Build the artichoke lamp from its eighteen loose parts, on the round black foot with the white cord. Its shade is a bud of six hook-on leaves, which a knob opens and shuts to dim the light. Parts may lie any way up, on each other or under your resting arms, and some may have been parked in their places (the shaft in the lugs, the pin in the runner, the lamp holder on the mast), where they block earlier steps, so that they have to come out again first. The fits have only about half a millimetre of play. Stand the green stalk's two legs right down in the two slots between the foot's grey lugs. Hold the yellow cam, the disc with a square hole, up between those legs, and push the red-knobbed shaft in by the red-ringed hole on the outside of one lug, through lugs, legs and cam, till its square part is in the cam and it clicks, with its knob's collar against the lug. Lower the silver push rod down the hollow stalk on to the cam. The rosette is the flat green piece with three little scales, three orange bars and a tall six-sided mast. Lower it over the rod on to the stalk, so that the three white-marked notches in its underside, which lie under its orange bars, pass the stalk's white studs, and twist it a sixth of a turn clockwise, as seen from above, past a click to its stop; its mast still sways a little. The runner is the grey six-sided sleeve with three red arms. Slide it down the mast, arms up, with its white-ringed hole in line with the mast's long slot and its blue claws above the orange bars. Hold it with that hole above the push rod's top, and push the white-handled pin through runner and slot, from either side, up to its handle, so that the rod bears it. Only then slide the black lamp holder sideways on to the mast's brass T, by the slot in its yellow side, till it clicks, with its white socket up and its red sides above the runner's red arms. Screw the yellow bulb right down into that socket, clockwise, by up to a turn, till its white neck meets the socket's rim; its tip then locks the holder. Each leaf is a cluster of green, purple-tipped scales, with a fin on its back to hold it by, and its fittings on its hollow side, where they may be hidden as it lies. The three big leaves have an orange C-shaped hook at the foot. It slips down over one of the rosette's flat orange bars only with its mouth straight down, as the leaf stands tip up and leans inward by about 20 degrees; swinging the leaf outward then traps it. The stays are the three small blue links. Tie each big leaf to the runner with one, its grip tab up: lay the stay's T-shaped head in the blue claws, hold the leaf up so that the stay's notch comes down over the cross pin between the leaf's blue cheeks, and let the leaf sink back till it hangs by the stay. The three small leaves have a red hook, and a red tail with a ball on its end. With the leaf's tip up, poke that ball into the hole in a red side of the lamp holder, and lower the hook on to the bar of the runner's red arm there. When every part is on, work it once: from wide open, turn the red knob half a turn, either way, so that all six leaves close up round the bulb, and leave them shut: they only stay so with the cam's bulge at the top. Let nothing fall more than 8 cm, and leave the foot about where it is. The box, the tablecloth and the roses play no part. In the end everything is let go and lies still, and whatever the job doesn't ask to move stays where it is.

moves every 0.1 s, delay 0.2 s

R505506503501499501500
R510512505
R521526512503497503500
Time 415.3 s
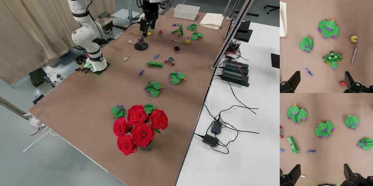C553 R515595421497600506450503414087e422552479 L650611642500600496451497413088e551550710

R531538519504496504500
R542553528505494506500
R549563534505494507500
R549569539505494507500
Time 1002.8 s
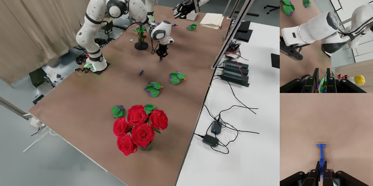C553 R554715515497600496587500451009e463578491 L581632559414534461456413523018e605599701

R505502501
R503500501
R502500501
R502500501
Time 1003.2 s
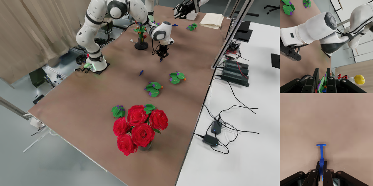C553 R555716515498600496587500451009e464579491 L581632559414534461456413523018e605599701

R502500501
R502500501
R502500501
R502500501
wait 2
R500500501500500500514
R499500500500500500514
R499500500500500500514
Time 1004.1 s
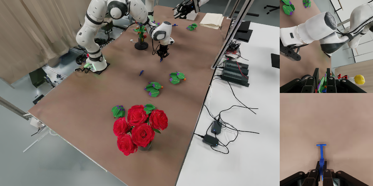C553 R556716516498600496587500451014e464579491 L581632559414534461456413523018e605599701

hold
hold
hold
hold
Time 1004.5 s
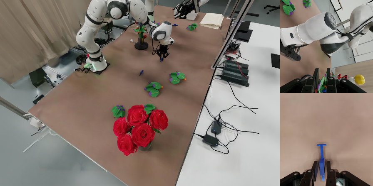C553 R556715516498600496587500451023e463578491 L581632559414534461456413523018e605599701

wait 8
R499492500
R500485500
R498468500499501501500
R495452499499502502500
R481432498500508507500
R468417499501513512500
R456410506505516516500 L497507497501500499500
R450408512507516517500 L494514494501501498500
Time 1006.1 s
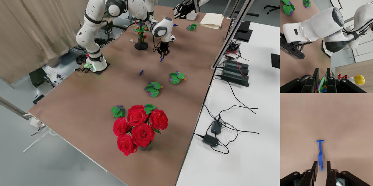C553 R553699514492600494583503444023e458572492 L581632558414534461455413523018e605599700

R446412521510515517500 L486531487504501496500
R445416527512513516500 L479545481505502494500
R445420533514511516500 L471562475507503491500
R446421536515509515500 L466573471509504489500
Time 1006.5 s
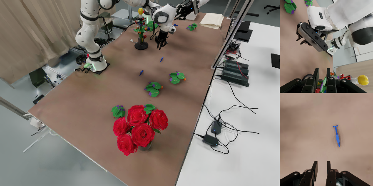C553 R540674519476597503572520433023e447563492 L577641555416539463451415520018e604600695

R448423538515507514500 L466579470509505485500
R450424538516505512500 L468581469509505483500
R453430536515503511500 L473580469507505479514
R456434534515502509500 L477580470506505476514
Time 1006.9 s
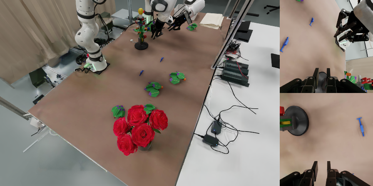C553 R528656527465593515564535431023e439558493 L566662548421553470441421518018e600602685

R461442531514501508500 L484576470504506473513
R464447528513500507500 L490573470502507471500
R470455524512500506500 L497565469499508470500
R474461521511499505500 L502558469497509469500
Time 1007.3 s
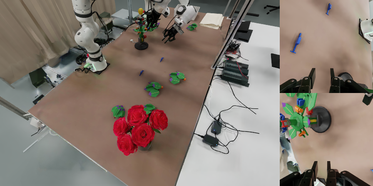C553 R517640534458587525559547434023e432554494 L558687540437574478423440521032e591605671

R478467518510499504500 L505544469496510471500e460506463
R480471516509499503500 L507532469495510472500e461504468
R485477514508499502500 L508518470494510474500
R488481512507499501500 L509507471493511476500
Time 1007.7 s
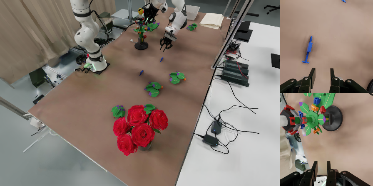C553 R512632538455584529556552436023e429553495 L556703530460589479411467532032e580607660

R490484510507499501500 L509498476494509479500
R491486510507499501500 L510494480495508482500
R491486509506499501500 L510493486496506486500
R491487509506498501500 L510493490497505488500
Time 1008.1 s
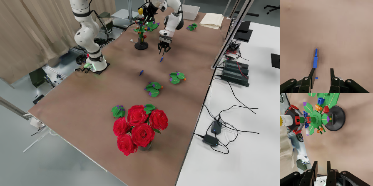C553 R511631538455584530556553436023e428553495 L554705521477594475411489543032e572608653

R491487510506498501500 L511496495499503492500
R491487510506498501500 L511498499500502494500
R491487510506499501500 L511500502501501496500
R491487509506499501500 L511500503501501497500
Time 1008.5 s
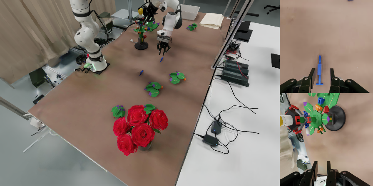C553 R511631538455584530556553437023e428553495 L554703518482594472412497547032e569608652

R491487509506499501500 L510500503501500497500
R491487509506499501500 L509500503501500497500
R491487509506499501500 L509500503501500497500
R491487509506499501500 L508500503501500497500
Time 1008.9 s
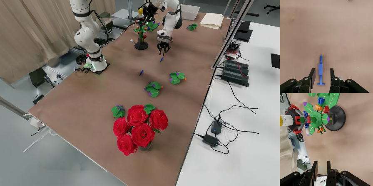C553 R511631538455584530556553437023e428553495 L555703518483594472412498547032e569608652

R493489507505498500500 L508500503501500497500
R495492504503498499500 L508500504502500497500
R497496502 L508500504502500497500
R498498501 L508500504502500497500
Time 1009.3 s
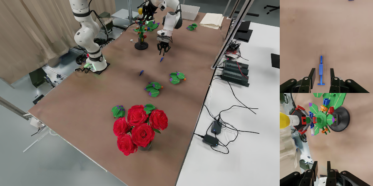C553 R509628540454582533556556439023e427552495 L555703518483594472412498547032e569608652

R498500501 L508500504502500497500
L508500504502500497500
L507500503
L505500503
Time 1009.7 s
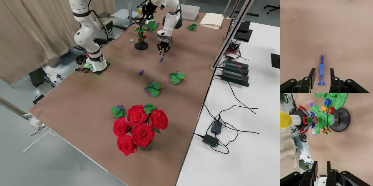C553 R509628540454583533556556439023e427552495 L556704518484595472412499547032e568608652

L502499502
L501500502
L501501502
L501501502
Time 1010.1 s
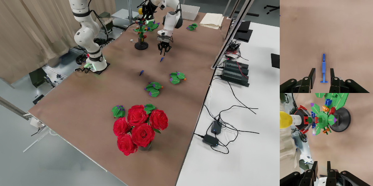C553 R509627541454582534557556440023e427552495 L557703518485595472412500547032e568607652

L500501502
hold
hold
hold
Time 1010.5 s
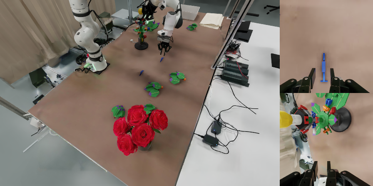C553 R509628541454582534557557440023e426552495 L557704518485595473412500547032e568607652

hold
L500508499
L499515497499500501500
L498522496
L497525493
L496523491498500502500
L496521489497500502500
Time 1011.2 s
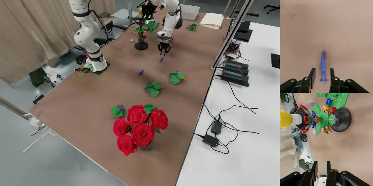C553 R509628541454582534557556440023e426552495 L557707520486596475412500548032e567608651

L496518488497500502500
L497516488497500502500
L498512489497500501500
L498511489497499501500
